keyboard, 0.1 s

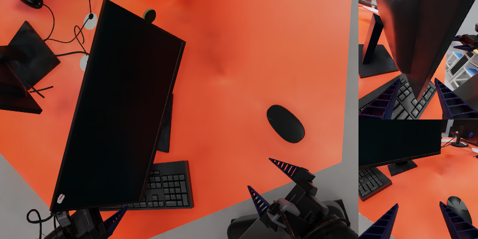R -135 727 -70, -75 31 59, 61 -1 79, 79. L -511 720 -148, 73 24 64, 67 -37 -64, 65. Camera 862, -42 90 8, 91 42 0

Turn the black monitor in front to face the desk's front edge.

L> r2 w1 q5 j2 x5
